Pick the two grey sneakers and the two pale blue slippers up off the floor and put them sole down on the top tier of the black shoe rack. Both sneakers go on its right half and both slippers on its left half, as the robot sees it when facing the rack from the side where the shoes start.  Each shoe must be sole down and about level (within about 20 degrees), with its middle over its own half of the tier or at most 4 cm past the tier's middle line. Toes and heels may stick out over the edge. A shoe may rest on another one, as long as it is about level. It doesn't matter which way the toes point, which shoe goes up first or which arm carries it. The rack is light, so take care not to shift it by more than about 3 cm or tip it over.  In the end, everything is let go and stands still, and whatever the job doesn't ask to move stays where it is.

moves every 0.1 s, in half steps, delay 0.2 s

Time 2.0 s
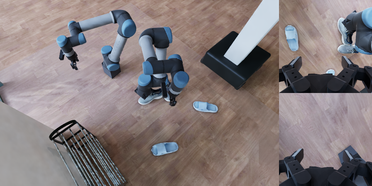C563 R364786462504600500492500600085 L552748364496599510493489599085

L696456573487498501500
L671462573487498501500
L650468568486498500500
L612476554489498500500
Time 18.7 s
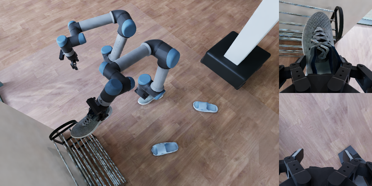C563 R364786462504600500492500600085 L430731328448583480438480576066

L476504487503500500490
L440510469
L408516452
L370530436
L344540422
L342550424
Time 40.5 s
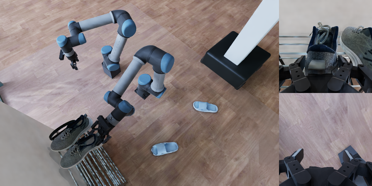C563 R364786462504600500492500600085 L427750295430543443437500578068

L503500500501500499517
L500500500500500500517
L500500500500500500517
L500498500500500500505
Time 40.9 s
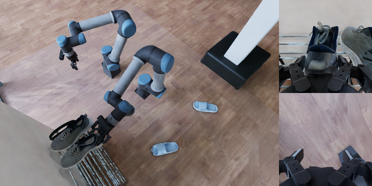C563 R364786462504600500492500600085 L427750295430544443437500578074

hold
hold
hold
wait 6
L510492507
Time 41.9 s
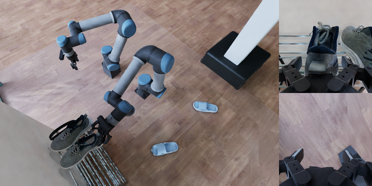C563 R364786462504600500492500600085 L427750295430544443437500578085

L519488515
L543484539501502499500
L566484561503504497500
L595510589506512492500
L620536609510518488500
L637570621513524485500
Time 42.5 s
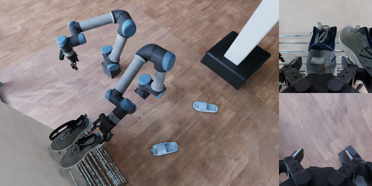C563 R364786462504600500492500600085 L431748299430544444438500578085

L647594626516530482500
L654612624516532479500
L655622620518532478500
L660626616516532479500
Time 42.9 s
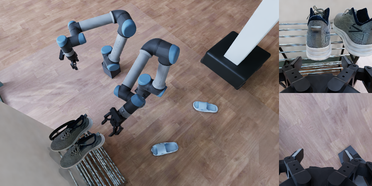C563 R364786462504600500492500600085 L446754312428551453445500584085

L663626611516530479500
L668624605515526481500
L673622598513524482500
L681616590512520483500
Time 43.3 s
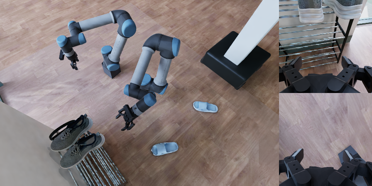C563 R364786462504600500492500600085 L465769325428561466457499590085

L686612583512516486500
L692604575510512488500
L698598569509508489500
L702590562506504492500
